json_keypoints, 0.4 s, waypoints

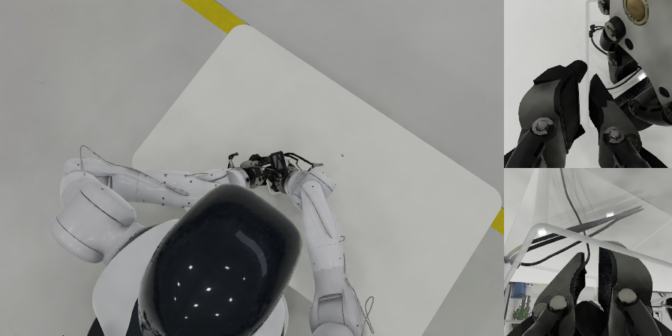R 367 73 32, 7 48 -88, -100 1 -8, 9. L 373 97 69, 70 -21 -68, -54 -77 -33, 1. Camera 120 -34 1454, 15 12 -98, 61 -79 0
{"right": {"points": [357.9, 16.0, 137.1, 381.0, 73.3, 33.2, 352.1, 73.6, 31.0]}, "left": {"points": [289.1, 121.5, 151.1, 367.3, 88.7, 65.7, 378.9, 105.0, 72.6]}}

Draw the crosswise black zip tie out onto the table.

{"right": {"points": [360.3, 22.1, 134.1, 381.4, 78.4, 29.2, 351.6, 79.3, 27.9]}, "left": {"points": [289.2, 121.6, 151.2, 367.8, 89.1, 66.0, 378.7, 104.6, 72.5]}}
